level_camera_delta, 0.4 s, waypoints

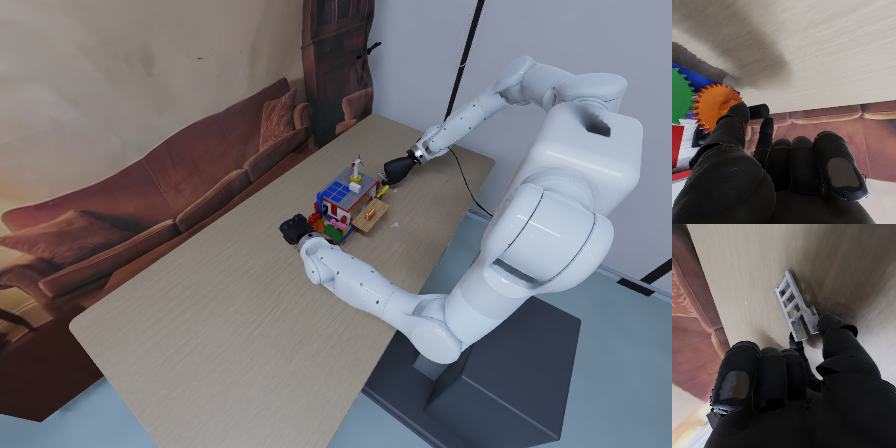R 222 824 985, -8 98 20, 94 1 33, 36, tips 4 -127 191, 4 -171 194, -6 -136 119, 4 -135 105, 26 -135 103. L -105 759 656, 26 69 68, -79 -25 56, 33, tips 13 132 192, 17 175 190, -2 143 106, 14 142 90, 40 133 86. Camera 843, 0 75 67, 100 0 0

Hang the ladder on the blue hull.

R499498501500500500464t503498499i502503498 L500500500500500500503t501501500i500499500l500500500
